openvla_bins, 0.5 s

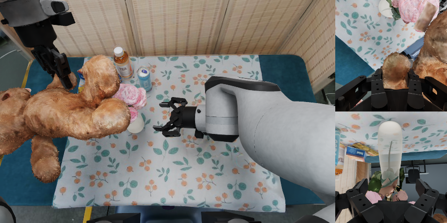R -33 17 749, -89 -2 46, -23 89 -40, 85. L -287 -83 557, 14 78 61, 79 28 -54, 36. Camera 880, -2 -39 -92

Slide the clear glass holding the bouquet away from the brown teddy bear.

113 128 136 129 124 129 254 119 128 128 128 134 143 0
